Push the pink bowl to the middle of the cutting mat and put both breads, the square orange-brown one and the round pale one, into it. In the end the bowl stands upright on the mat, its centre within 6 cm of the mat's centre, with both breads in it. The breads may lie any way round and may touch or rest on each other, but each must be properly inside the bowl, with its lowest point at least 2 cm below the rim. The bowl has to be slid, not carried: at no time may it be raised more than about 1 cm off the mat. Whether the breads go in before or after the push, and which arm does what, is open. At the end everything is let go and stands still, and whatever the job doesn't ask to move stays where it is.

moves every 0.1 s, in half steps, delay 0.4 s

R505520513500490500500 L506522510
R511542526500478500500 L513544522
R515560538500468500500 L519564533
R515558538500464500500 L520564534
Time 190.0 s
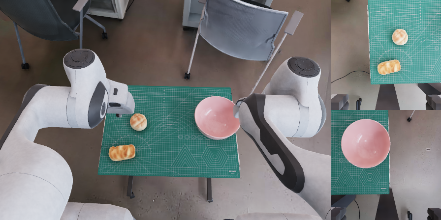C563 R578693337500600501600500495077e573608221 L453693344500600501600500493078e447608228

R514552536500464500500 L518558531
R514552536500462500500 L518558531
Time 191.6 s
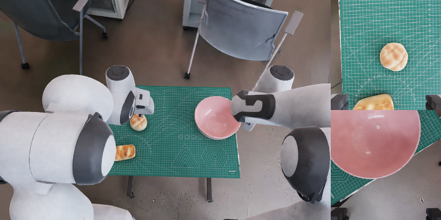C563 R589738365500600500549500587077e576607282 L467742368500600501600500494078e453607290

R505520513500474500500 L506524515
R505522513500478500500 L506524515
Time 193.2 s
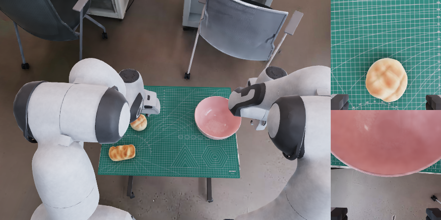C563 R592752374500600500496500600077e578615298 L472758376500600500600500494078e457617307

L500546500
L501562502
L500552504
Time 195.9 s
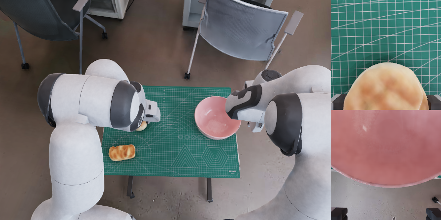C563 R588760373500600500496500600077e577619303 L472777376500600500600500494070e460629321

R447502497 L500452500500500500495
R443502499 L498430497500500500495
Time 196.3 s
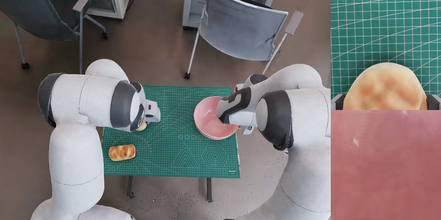C563 R580763374500600500496500600077e574621306 L472776376500600500600500494067e459628320

R457500498 L501440497
R450500497 L501436497
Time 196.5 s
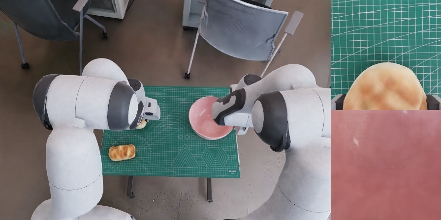C563 R574763374500600500496500600077e572621306 L472768376499600501600501494067e458624315

R457500498 L502444496
R452500498 L500452496
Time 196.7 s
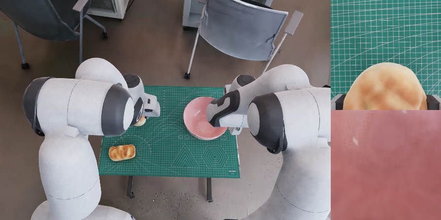C563 R569763373500600500496500600077e570621306 L471761376500600501600500494067e457619311

R448500498 L501458497
R430500499 L501468497
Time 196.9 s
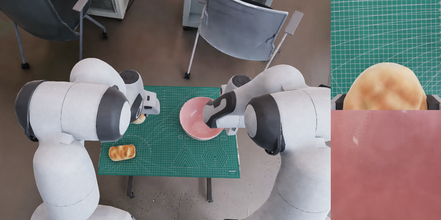C563 R564763373500600500496500600077e568621306 L472755376500600501600500494067e456616306

R429502498 L500486496
R439504499 L502506496
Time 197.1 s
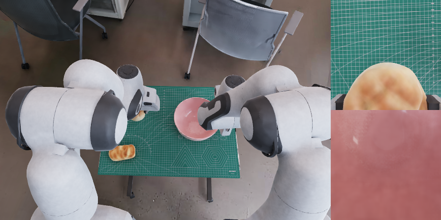C563 R560763373500600500496500600077e566621305 L471750376500600500600500494067e456613301

R449504500 L502504499
R461502500
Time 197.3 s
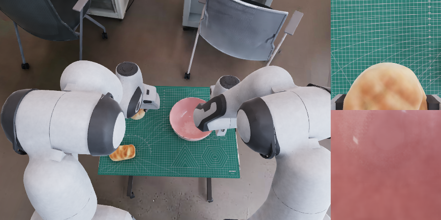C563 R552763372500600500496500600077e563621305 L471745376500600501600500494067e455611299

R469502502
R475502501
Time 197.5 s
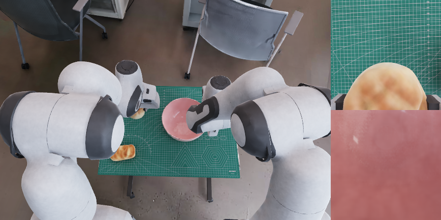C563 R545763372500600500496500600077e560621305 L471746376500600500600500494067e455611298

R475504501
R484504500
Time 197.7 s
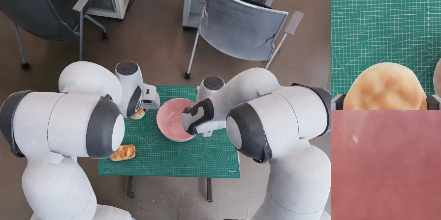C563 R540763372500600500496500600077e558621305 L471746376500600500600500494067e455611298

R487502501
R488502500
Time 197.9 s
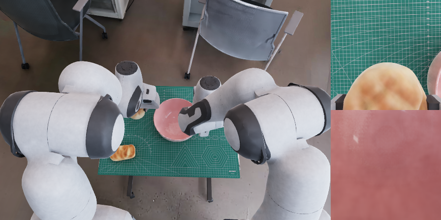C563 R538763372500600500496500600077e557622304 L472746376500600500600500494067e455611298

R485502502
R485502502
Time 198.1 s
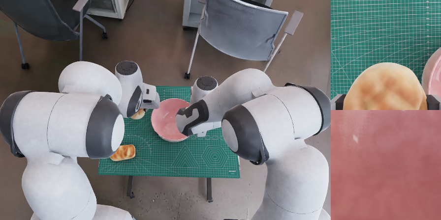C563 R536763372500600500496500600077e556622304 L472746376500600500600500494067e455611298

R487504501
R486504499
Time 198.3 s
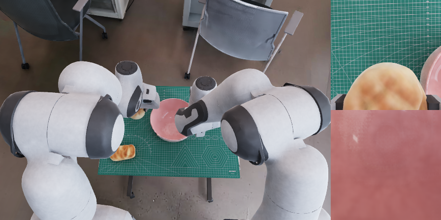C563 R535763372500600500496500600077e556622304 L472746376500600500600500494067e455611298

R491504501
R497502502
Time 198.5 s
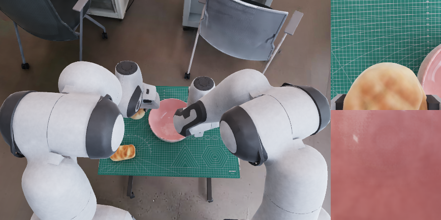C563 R534763372500600500496500600077e555622304 L472746376500600500600500494067e455611298

hold
hold
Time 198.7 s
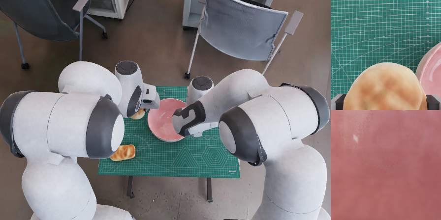C563 R532763371500600500496500600077e555622304 L472746376500600500600500494067e455611298

R518480503 L524500505
R537456504 L546500508
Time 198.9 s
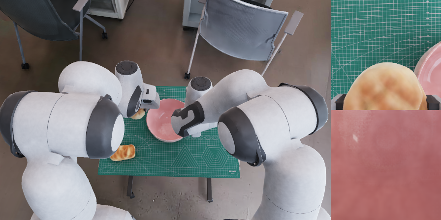C563 R532763371500600500496500600077e554622304 L472746376500600500600500494067e455611298

R549438501 L556502509
R547440498 L544504507
R543448498 L533504508
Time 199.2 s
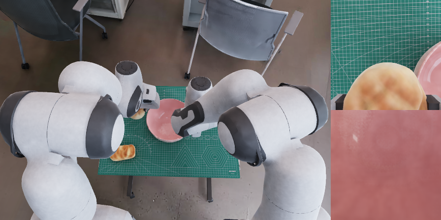C563 R532762372500600500496500600077e556621303 L473746376500600500600500494067e456611298

R528468500 L522502506
R530466499 L526502505
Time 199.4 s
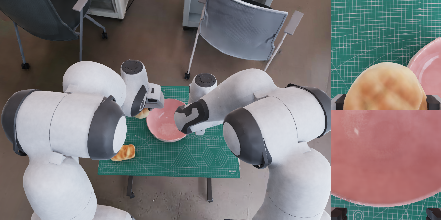C563 R538755372500600500496500600077e558618300 L480746376501600500600499494067e457612299

R532458500 L532502507
R547442500 L542502508
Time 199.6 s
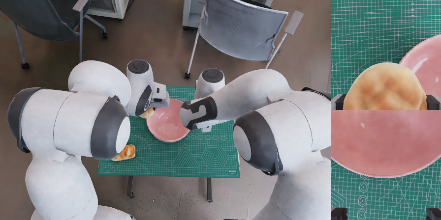C563 R542750372500600500496500600077e561615296 L483746377501600500600499494067e458612300

R532460500 L529504506
R527468498 L522504506
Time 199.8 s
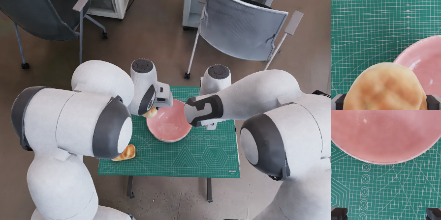C563 R545747372500600500496500600077e563613293 L485746377501600500600499494067e459613300

R532462500 L527502507
R549440501 L542502508
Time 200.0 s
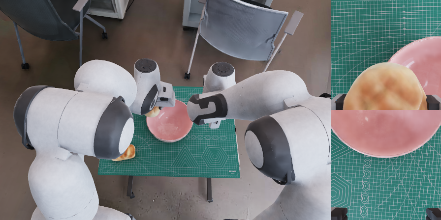C563 R550740373500600500496500600077e566610289 L490746378501600500600499494067e460613301

R531458498 L529502506
R524468497 L525506506
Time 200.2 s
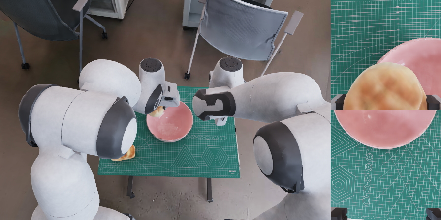C563 R552738373500600500496500600077e567609286 L491746378501600500600499494067e461614301

R532464500 L530510508
R548442502 L545512509
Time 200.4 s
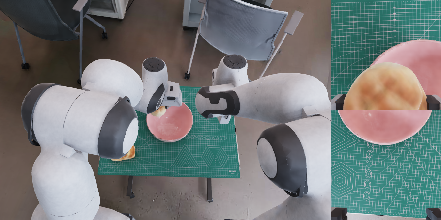C563 R558731373500600500496500600077e569607283 L496746379501600500600499494067e462614302

R547440500 L542530508
R537452499 L533546508
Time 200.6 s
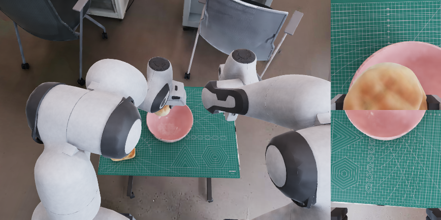C563 R559729373500600500496500600077e571606279 L498746379501600500600499494067e464615303

R521476499 L517558506
R506492499 L508552505
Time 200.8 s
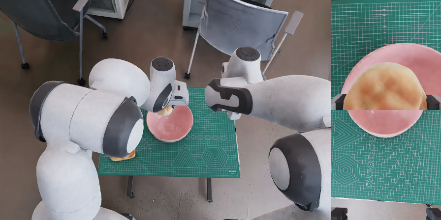C563 R565722373500600500496500600077e572605276 L503747380501600500600499494067e465616304

R495504499 L499536505
R496504500 L500530504
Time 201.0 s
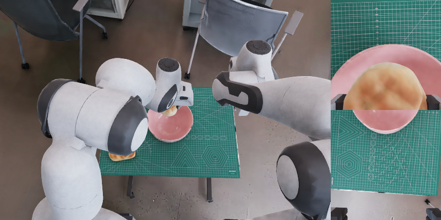C563 R569717373500600500496500600077e573604272 L507751380501600499600499494067e467619307

L502528503
L501524502
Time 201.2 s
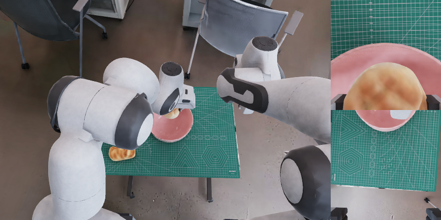C563 R570716373500600500496500600077e574604271 L508757380501600499600499494067e469622311

L500518504
L499514503
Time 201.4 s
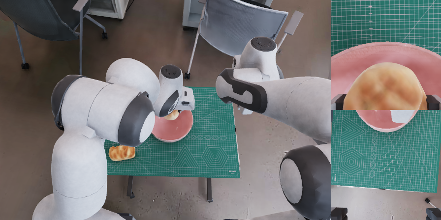C563 R570716373500600500496500600077e574604271 L508760380501600499600499494067e470624313

L499514503
L499516503
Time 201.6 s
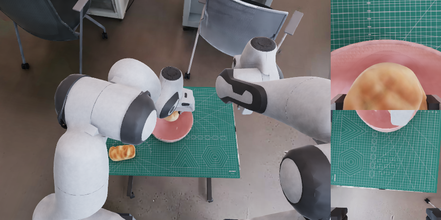C563 R570716373500600500496500600077e574604271 L508762380501600499600499494067e470625314

L500516504
L501516502
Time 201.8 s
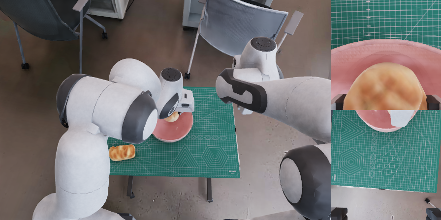C563 R570716373500600500496500600077e574604272 L508763380501600499600499494067e471626315

L501510502
L499504503
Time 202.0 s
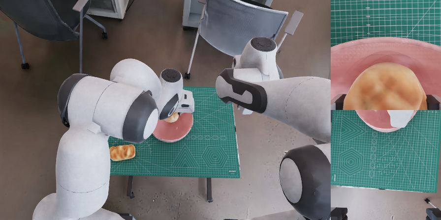C563 R570716373500600500496500600077e574604272 L508765380501600499600499494067e471627315

L499502503
hold
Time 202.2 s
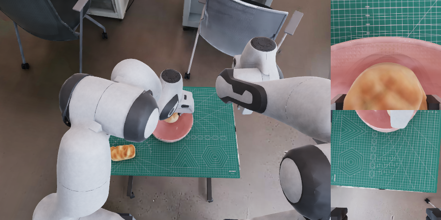C563 R570716373500600500496500600077e574604272 L508766380501600499600499494067e471627316

hold
hold
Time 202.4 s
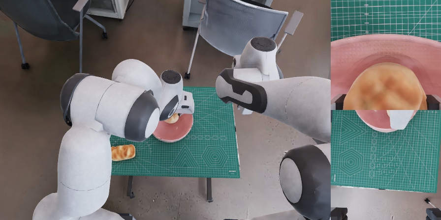C563 R570716373500600500496500600077e574604272 L508766380501600499600499494067e472628316

hold
hold
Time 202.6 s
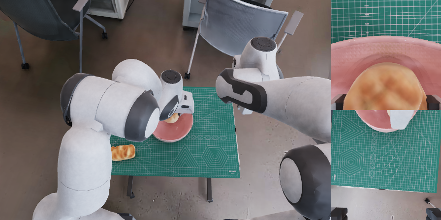C563 R570716373500600500496500600077e574604272 L508766380500600500600499494067e472628316

hold
L500500500500500500514
